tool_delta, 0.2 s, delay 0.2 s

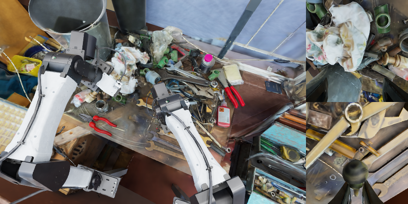R 55 637 160, 5 100 7, 39 4 -92, 17. L -199 516 314, 6 91 41, -56 37 -74, 64. Camera 753, -1 93 37, 100 1 0

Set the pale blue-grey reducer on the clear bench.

R600588488498501519483 L563416589501510516512
